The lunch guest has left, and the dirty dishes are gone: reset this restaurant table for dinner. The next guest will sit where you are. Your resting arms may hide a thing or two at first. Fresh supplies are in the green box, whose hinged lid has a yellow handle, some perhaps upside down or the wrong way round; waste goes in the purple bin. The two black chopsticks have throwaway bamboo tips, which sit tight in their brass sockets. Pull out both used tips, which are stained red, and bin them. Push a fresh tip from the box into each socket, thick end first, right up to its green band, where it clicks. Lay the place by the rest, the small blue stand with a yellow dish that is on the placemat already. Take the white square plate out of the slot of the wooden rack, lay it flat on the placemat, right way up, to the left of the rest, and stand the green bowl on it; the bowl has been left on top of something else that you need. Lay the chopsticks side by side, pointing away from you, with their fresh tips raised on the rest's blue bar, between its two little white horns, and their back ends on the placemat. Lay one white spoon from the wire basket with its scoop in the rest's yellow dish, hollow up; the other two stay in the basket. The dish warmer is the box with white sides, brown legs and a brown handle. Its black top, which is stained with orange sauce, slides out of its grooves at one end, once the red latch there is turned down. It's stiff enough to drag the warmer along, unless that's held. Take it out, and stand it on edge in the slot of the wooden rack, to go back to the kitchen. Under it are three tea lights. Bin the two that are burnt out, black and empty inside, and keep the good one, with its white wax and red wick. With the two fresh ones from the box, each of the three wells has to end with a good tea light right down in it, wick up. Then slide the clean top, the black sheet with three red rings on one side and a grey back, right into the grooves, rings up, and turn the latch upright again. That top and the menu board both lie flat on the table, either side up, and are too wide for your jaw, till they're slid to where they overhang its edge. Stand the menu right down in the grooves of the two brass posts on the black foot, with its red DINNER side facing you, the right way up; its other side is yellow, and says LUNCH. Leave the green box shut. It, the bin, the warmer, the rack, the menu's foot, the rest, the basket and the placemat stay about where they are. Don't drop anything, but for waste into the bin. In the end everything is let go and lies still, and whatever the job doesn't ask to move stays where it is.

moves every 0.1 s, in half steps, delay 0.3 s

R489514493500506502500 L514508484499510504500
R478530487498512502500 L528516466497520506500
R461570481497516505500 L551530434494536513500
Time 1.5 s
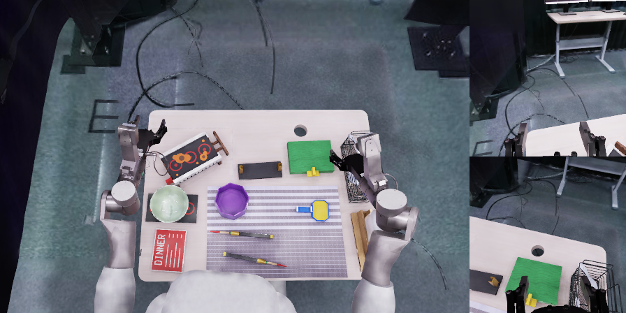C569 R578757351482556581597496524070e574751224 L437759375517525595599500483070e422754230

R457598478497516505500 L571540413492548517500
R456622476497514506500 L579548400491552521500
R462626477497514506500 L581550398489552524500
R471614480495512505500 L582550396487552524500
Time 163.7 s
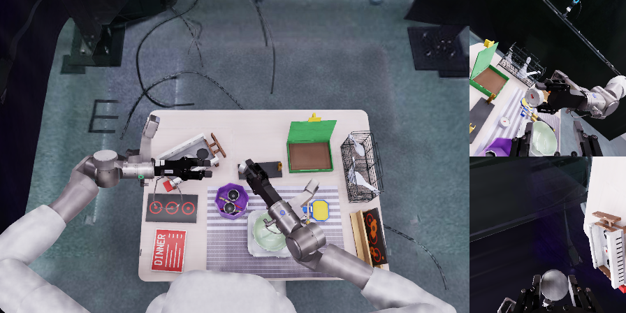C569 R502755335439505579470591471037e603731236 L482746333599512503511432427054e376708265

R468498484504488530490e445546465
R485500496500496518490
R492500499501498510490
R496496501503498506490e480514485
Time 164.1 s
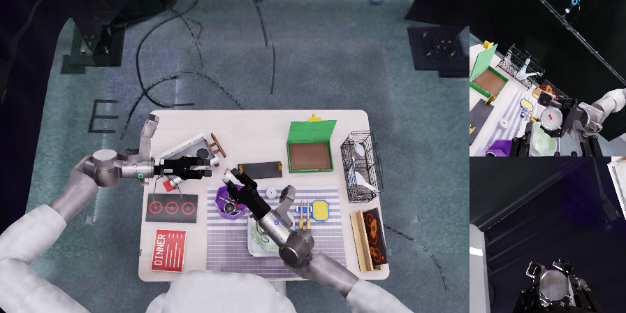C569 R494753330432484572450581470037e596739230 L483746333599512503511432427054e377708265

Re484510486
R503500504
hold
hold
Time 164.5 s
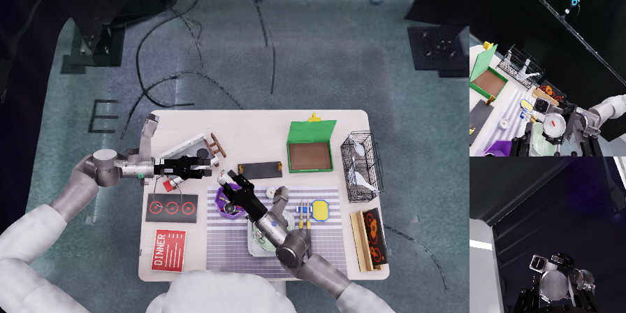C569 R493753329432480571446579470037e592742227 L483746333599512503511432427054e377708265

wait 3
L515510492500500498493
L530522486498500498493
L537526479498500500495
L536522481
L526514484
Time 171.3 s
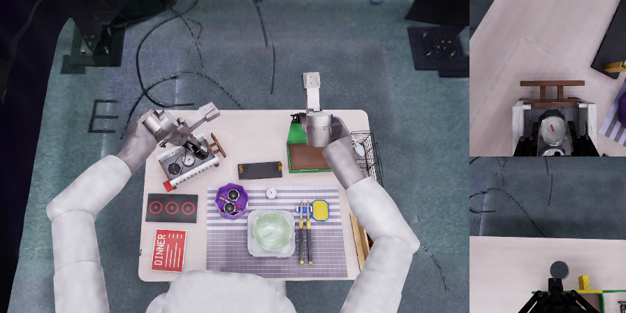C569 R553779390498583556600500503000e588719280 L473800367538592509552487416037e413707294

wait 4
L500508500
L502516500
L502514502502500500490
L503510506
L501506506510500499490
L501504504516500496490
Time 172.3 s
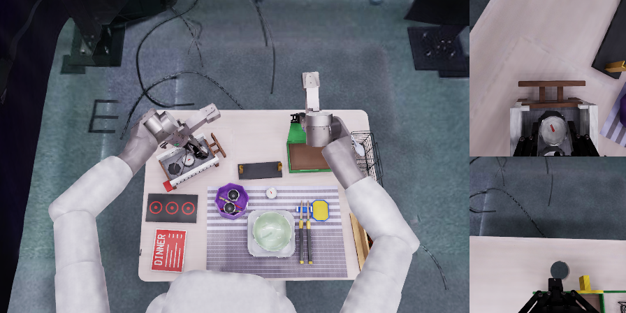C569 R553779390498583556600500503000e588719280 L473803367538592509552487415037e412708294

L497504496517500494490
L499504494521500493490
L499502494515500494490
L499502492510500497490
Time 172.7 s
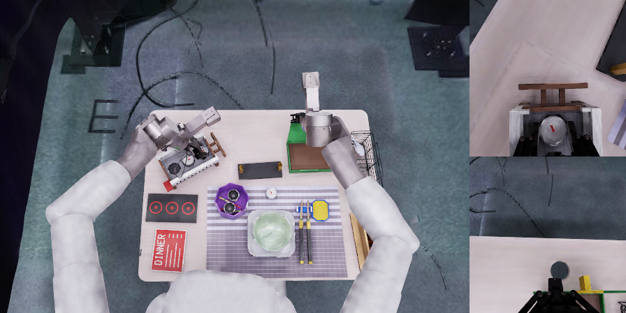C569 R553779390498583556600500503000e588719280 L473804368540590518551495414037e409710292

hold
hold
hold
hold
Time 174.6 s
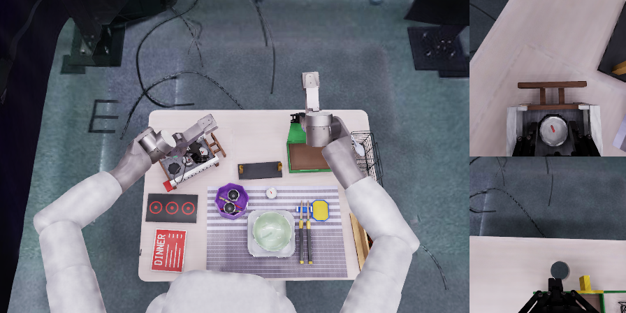C569 R553779390498583556600500504000e588719280 L473804366542587525551501414042e403711288

L538422485
L576434463
L611460440499502496507
L624480432501502496507
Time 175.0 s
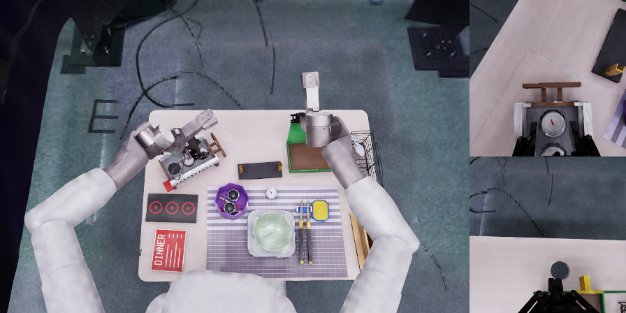C569 R553779390498583556600500504000e588719280 L474793366540588526552501415042e401709289

L630504421500504498515e554558499
L630514421498504498512
L629528424497502496507
L625536426
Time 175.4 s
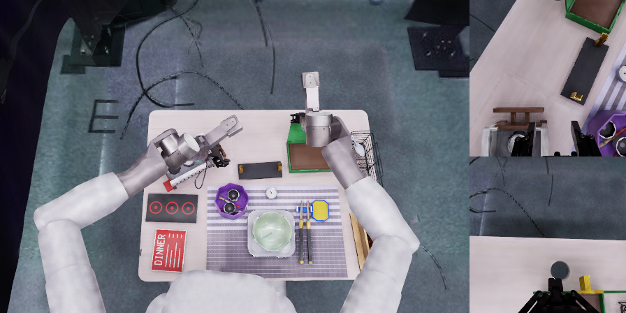C569 R553779390498583556600500504000e588719280 L497788354541587527552502414052e407713289

L608546433
L591550441
L561542459
L542530470e536504501
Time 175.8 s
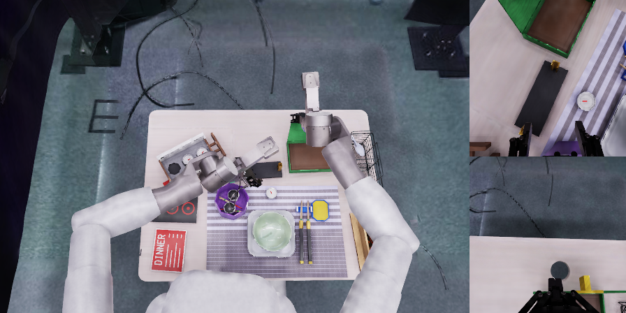C569 R553779390498583556600500504000e588719280 L521794341542587526551502414059e421724288

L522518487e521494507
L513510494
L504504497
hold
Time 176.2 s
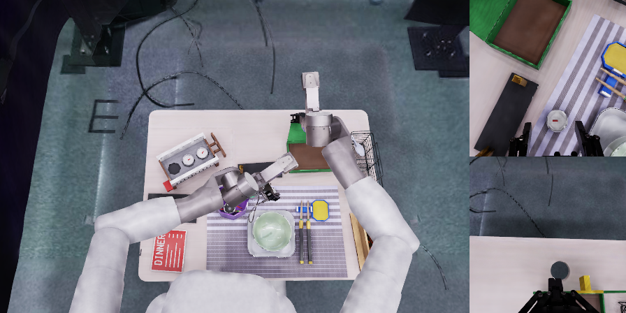C569 R553779390498583556600500504000e588719280 L531801334543587526551500414059e430728286

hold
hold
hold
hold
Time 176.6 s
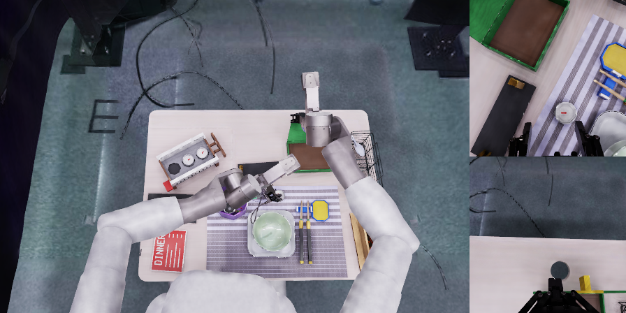C569 R553779390498583556600500504000e588719280 L531801335542587526551501414059e431727287

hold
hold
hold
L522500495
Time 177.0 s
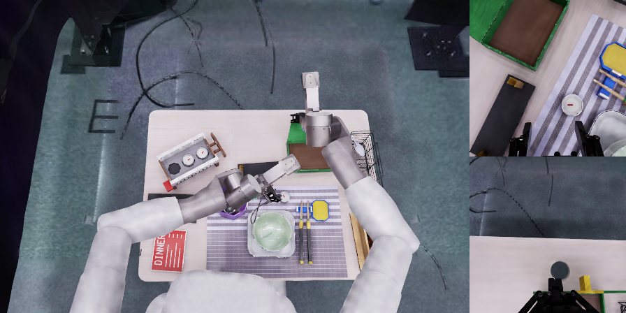C569 R553779390498583556600500504000e588719280 L531801334542587526551501414059e432728287

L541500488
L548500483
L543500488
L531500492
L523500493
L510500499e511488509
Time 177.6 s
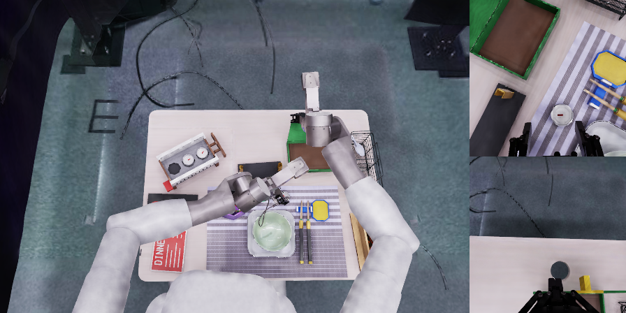C569 R553779390498583556600500504000e588719280 L540801332542587526551501414059e438728286

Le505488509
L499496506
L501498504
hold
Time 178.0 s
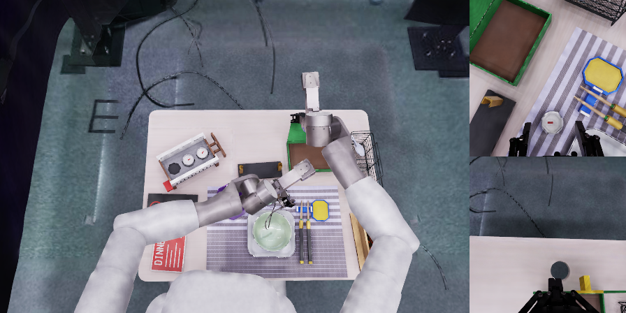C569 R553779390498583556600500504000e588719280 L542801331543587525551500414059e440728286

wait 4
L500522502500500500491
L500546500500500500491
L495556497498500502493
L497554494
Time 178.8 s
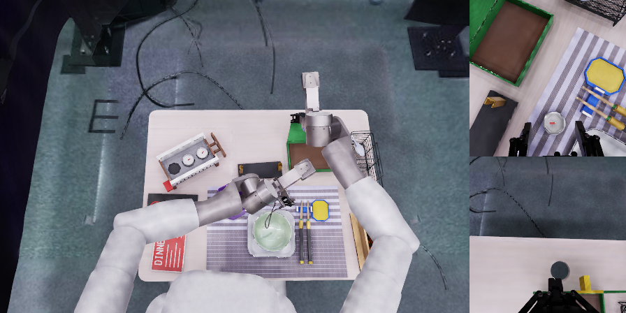C569 R553779390498583556600500504000e588719280 L542802331543587526551500414056e441727286

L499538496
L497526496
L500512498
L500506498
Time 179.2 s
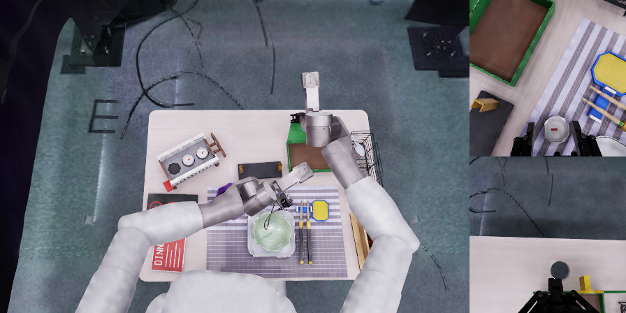C569 R553779390498583556600500504000e588719280 L542812331542587525551501414050e443728285

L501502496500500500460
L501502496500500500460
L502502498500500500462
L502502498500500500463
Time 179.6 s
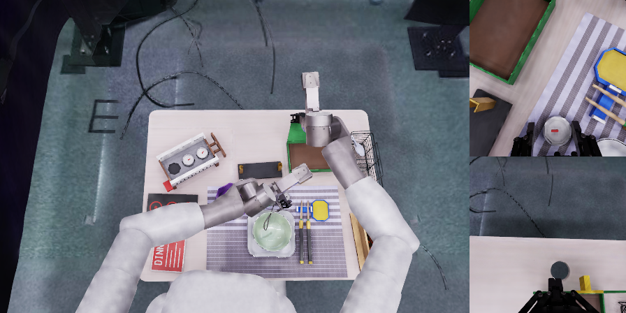C569 R553779390498583556600500504000e588719280 L542813331542587525551501414037e444729285

L500502498500500500463
hold
hold
hold
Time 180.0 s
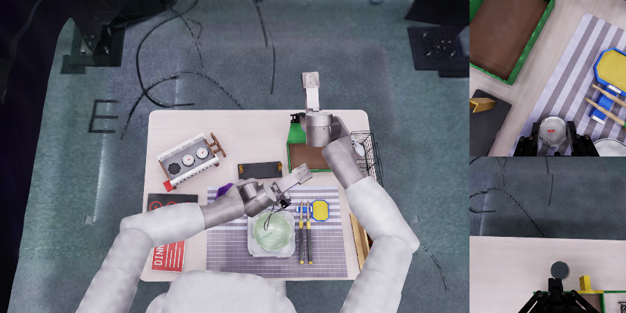C569 R553779390498583556600500504000e588719280 L542813331542587525551501414037e442728285

hold
L500476498
L500452498
L465428511498500498490
L426416522496500499490
L390426537496498501490
L380436539496498501490
L368452538494498503490
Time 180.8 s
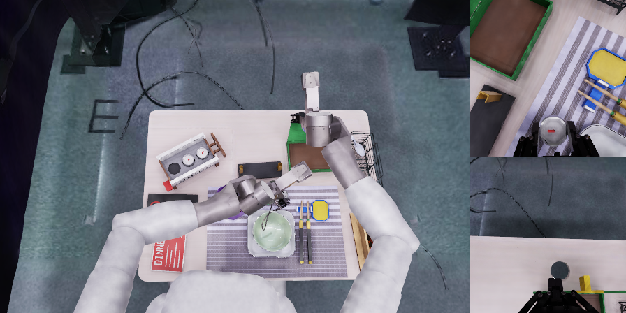C569 R553779390498583556600500504000e588719280 L534802332541588523551499414037e434726287

L368458538494498503490
L366464537494498503490
L362468539494500503490e406426495
L358478540494498503490e416424489
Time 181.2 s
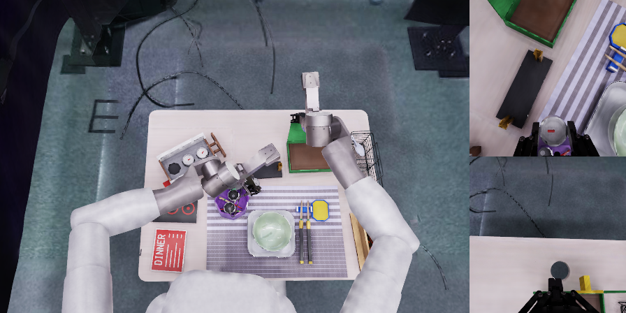C569 R553779390498583556600500504000e588719280 L506792339540590518551494414037e411716288

L356480542497498505490
L358490540495498505490
L358496540495498505490
L360506540495496505490
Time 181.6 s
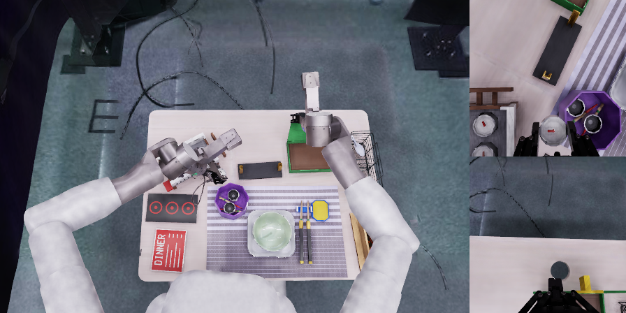C569 R553779390498583556600500504000e588719280 L482788344539591514551491414037e397706286

L368510537494496503490
L409530527
L448546517498496502490
L484552502
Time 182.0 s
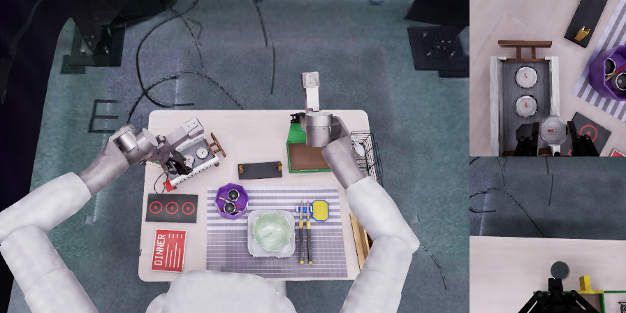C569 R553779390498583556600500504000e588719280 L456789350538592509551487415037e388699283

L496548499
L500534498
L500522500e506520499
L500510502e504514497
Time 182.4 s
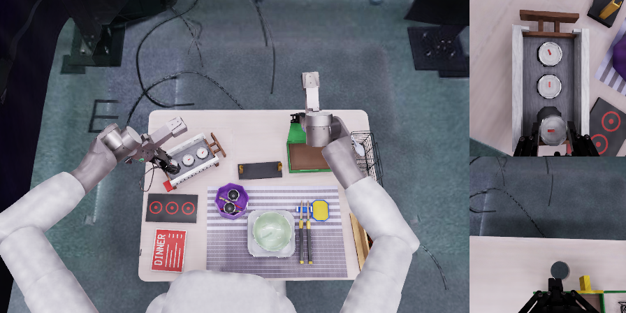C569 R553779390498583556600500504000e588719280 L449799352537592509553487416037e388700282

L504502499
hold
hold
L500506502503502508490
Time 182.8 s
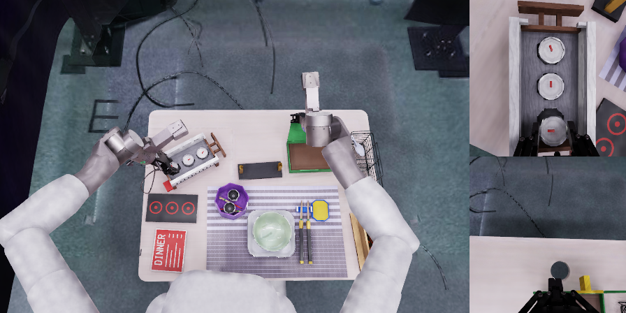C569 R553779390498583556600500504000e588719280 L449801352537593509553488416037e390702283

L500514502506502513490
L508512499505502509490
L508508501505502503490
L504506501508502497490
L504504501511500492490
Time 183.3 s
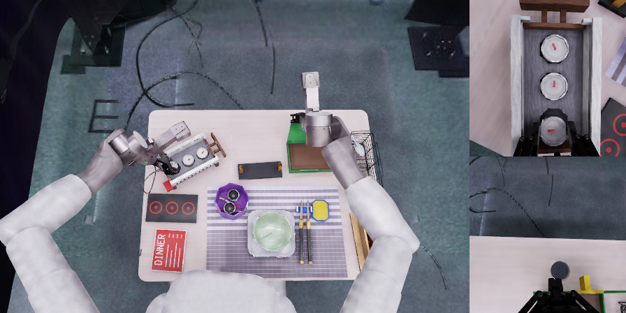C569 R553779390498583556600500504000e588719280 L449803353531594512553494415037e390703282

L498506498514498488490
L497504494518500485490
L495504493512500488490
L497504494507500493490
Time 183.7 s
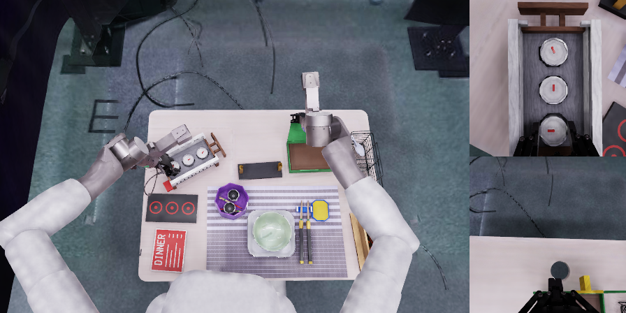C569 R553779390498583556600500504000e588719280 L450804354537591521552499415037e387705279

hold
hold
hold
hold
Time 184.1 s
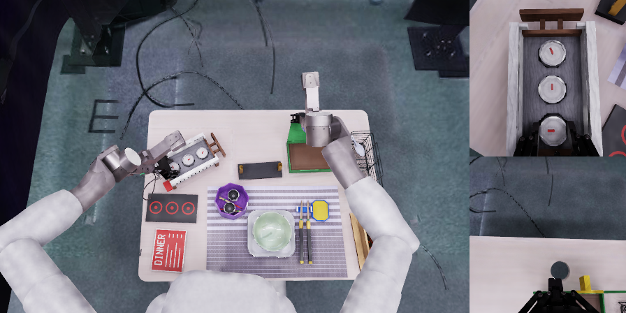C569 R553779390498583556600500504000e588719280 L449804353541588525552501415037e384706276

L498500500500500500514
L498500500500500500505
hold
hold
hold
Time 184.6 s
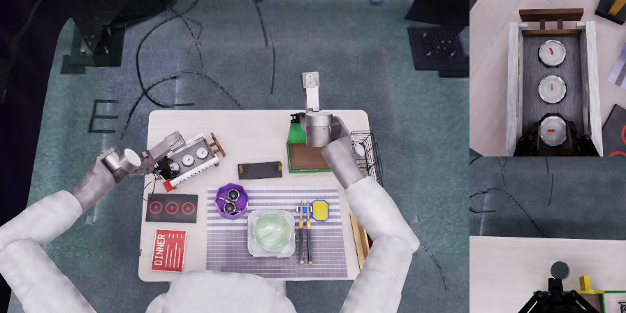C569 R553779390498583556600500504000e588719280 L449804353541588526552501415044e384706276

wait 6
R499516508 L500490502
R500532514 L498480502
R500546516 L501448504
R501550520 L503422504
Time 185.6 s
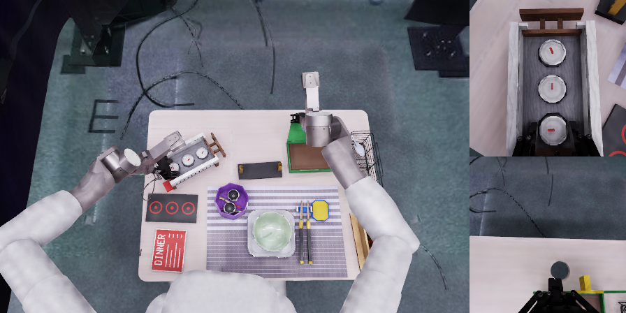C569 R553781391498582557600500504000e587719281 L449804353540588525552501415042e383704275

R503524477 L522416471500516514500
R507498432 L539422434498532529500
R507502408 L561460401493548535507
R509514404 L561498389491556540507
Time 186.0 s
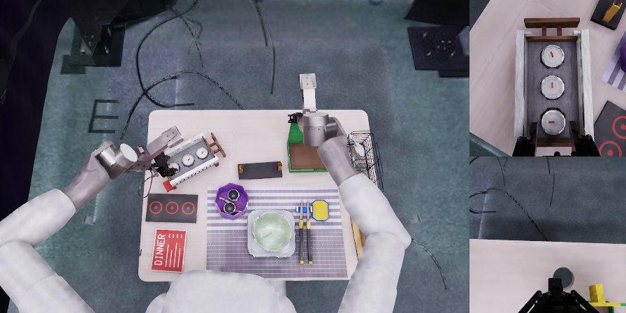C569 R552787392498582557600500504000e586721280 L448793351537590523549502413042e382700276

R509532406e542530426 L558532395489552536505e552494553
R510544410e535528429 L548548411488544530500e560504552
R509562416 L534546437489528520500
R509570422 L521536459491518511500
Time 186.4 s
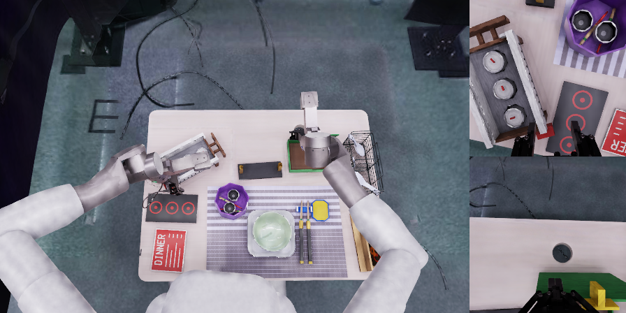C569 R553787375498582557600500504000e595724269 L459791330516598508515506401048e386694282

R508576438 L508522483497510506500
R505582449 L506514487499508504500
R506566467 L505508493
R505554477 L503504495
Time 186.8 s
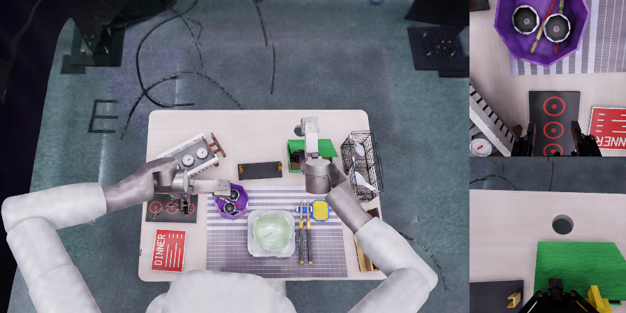C569 R553801360498582558600500504000e599728259 L464799321507600500499500400048e394695288

R501534490
R501524492e493514491 Le507488507
R501512496e495510491 Le507488507
R501508496 L501498504
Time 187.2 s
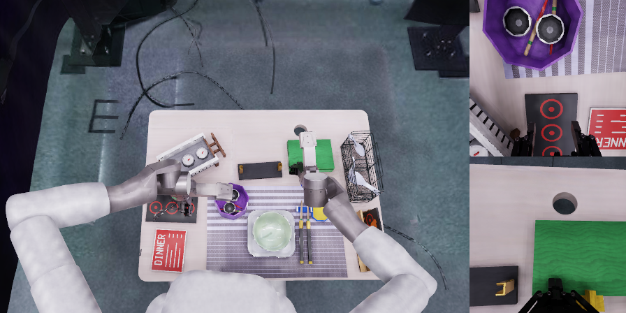C569 R554809357498582557600499504000e599730256 L464799320506600500498500400048e395695289

R501506494
R501506494
R501506494
R501506494
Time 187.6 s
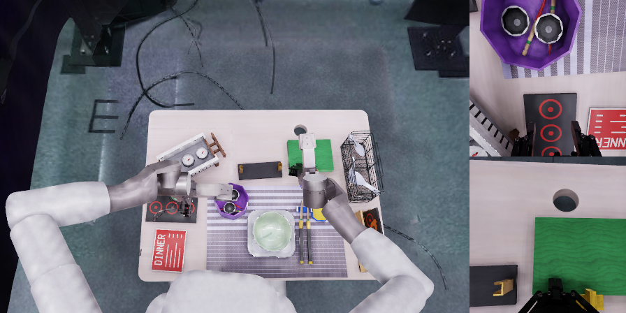C569 R554810357498582557600500504000e598731256 L464800320506600500498500400048e396695290

R501506494
R501506496
R501506496
R501486496 L512516500
R501466496 L524534501
R502454502 L538554497498498500500
R503454508 L544566498
R503464508 L530558496
R503472510 L511546494
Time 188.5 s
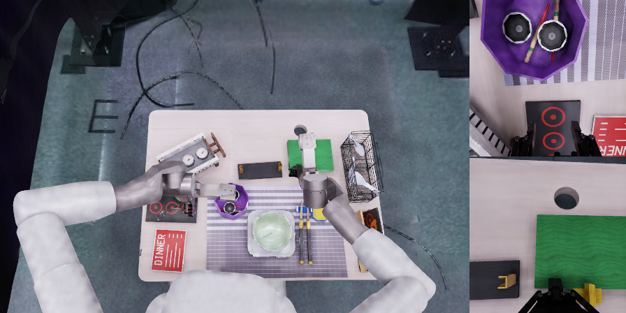C569 R554805356498583556600500504000e599730255 L469807321506600501498501400048e401699291

R505482507 L500530498
R503488508 L497522496
R503490508 L498512498
R503492508 L498506498
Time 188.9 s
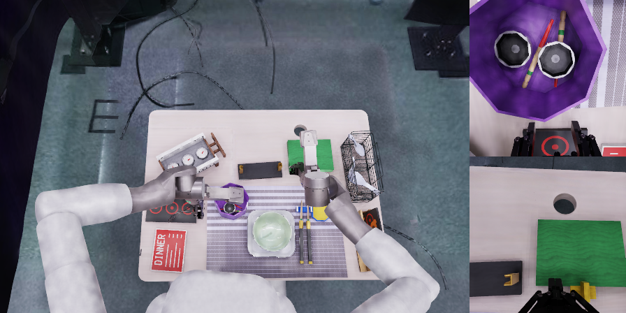C569 R554802356498583556600500504000e600729255 L472814321506600500499500400048e405704292

R503492508 L485502496
R503492508 L471502496500498500500
R503492508 L453500494
R503492508 L445500494
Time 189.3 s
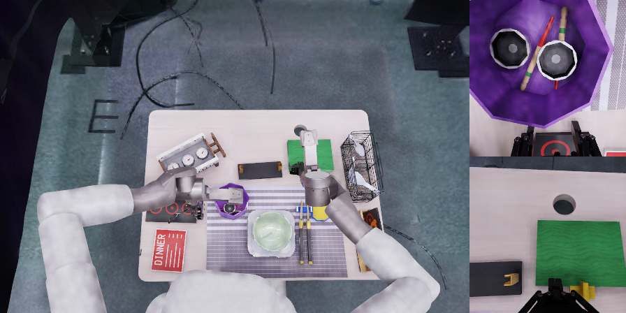C569 R554802356498583556600500504000e600729255 L471815321506600500499500400048e404705292

R503494506 L447500493500498500500
R503496504 L451500493
L465498495500498500500
L475500495
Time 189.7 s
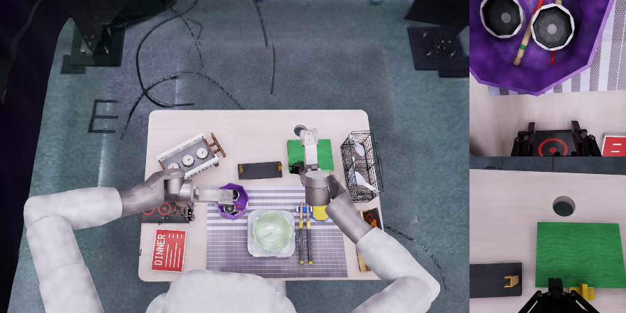C569 R554801356498583556600500504000e600729255 L462816319507600500500500400049e399703289

L490500497
L494500499
hold
hold
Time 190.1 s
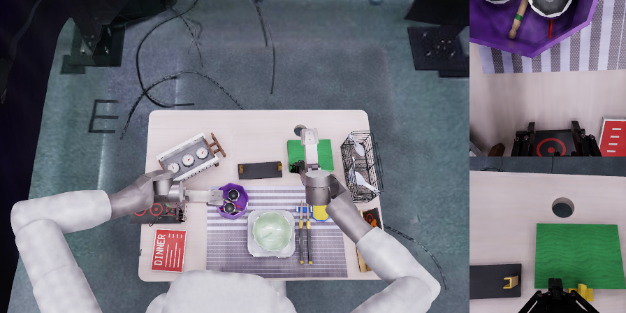C569 R554801357498583556600500504000e600729255 L457816319507600500501500400049e395702287

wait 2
R478490499505494503500 L508484499
R458480500509490505500 L518468500
R417468499515480506514 L506440501503490495500
R385464498521472507510 L490420499507482491500
R360474495524468511519 L465434499512462482500
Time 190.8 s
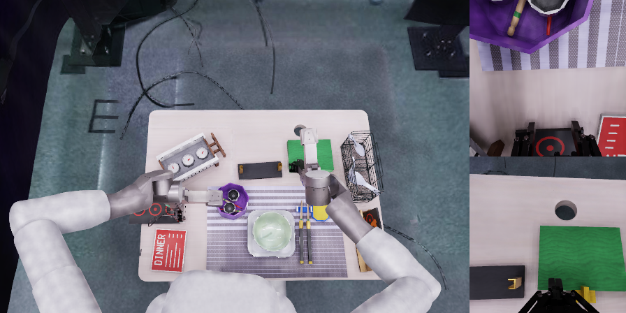C569 R549797358494579561600501509001e600729255 L458811318506600500502500400049e391700284

R356486496526468511512 L457456494516448471500
R356502496527468508516e452542503 L445478481514440468500
R356512496527468508510e442546502 L448484477511442466500
R375530489521474509506 L447490481509444464500
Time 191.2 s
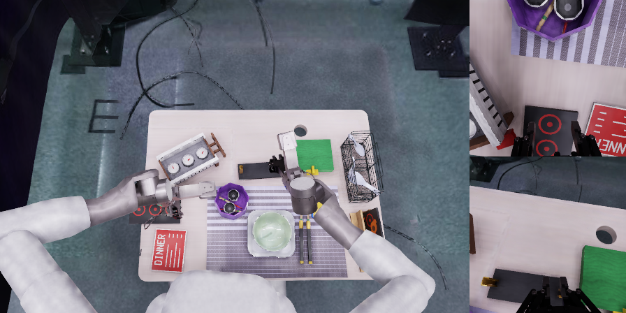C569 R526792358477568570596504527020e596732256 L452800319517598512526507404049e381698274

R394538491519480507500 L445494481507444463500
R426536492513486504500 L441500482503446461491
R446528491508490501500 L441502480500448460491
R469516498506494501500 L439506482500450458494
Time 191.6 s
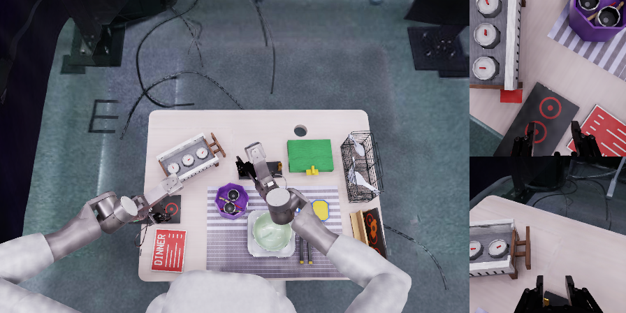C569 R500795359459551576589502547029e587739258 L442796316537587532568499426047e367696249

R475510495 L437512481498452456500
R488504498 L436516479496454454500
R490500497 L434518479493456452500
R494500499 L434520479491460449500
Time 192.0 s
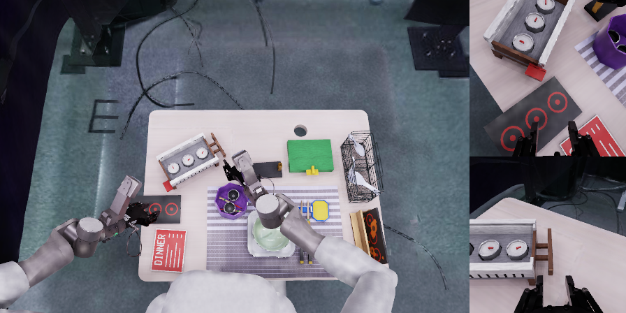C569 R495798358456548576587501550029e582741259 L433795315549574546583476450040e363692238

R496500499 L435522481491462447500
L437528482491466447500
L443532480488472445500
L441538480488474443500
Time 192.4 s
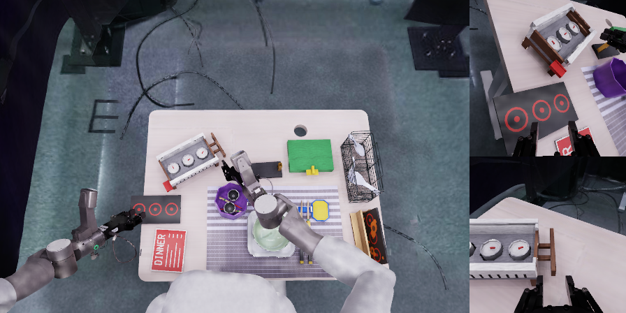C569 R494798358456548576587501550029e582741259 L420797312560551561575437479040e363693236

L441542482488476443500
L460558489487482453500e530594512
L478570501489486463500e541606504
L495558511495490478500
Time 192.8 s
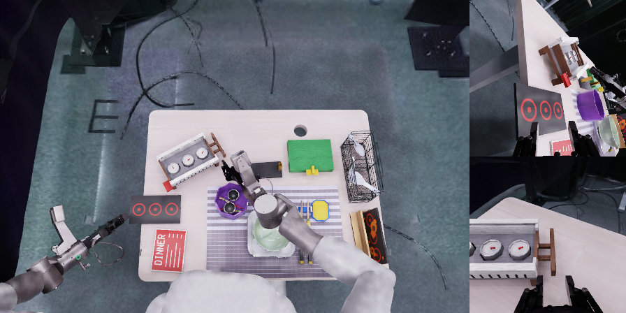C569 R494798358456548576587501550029e582741259 L411800310565530569547412494040e366702238

L506546511
L508526513
L505516509
L503508504e505512489
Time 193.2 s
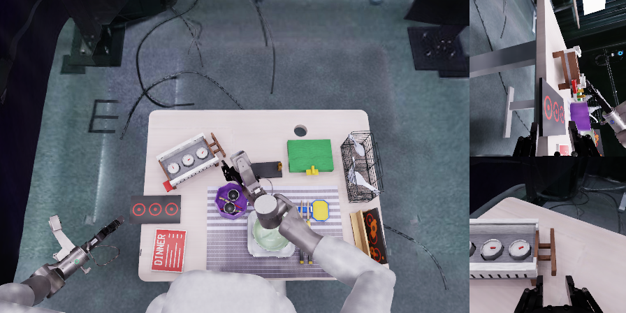C569 R494798358456548576587501550029e582741259 L409811311566523572532405501040e371716240

L500504502e502508488
L498504500
hold
hold
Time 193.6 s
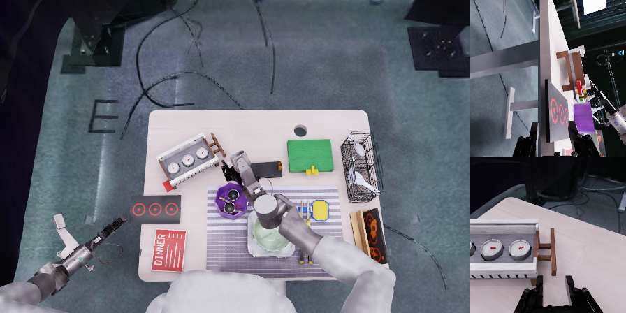C569 R494798358456548576587501550029e582741259 L410813312565522572532405501040e373719240

hold
hold
hold
hold
hold
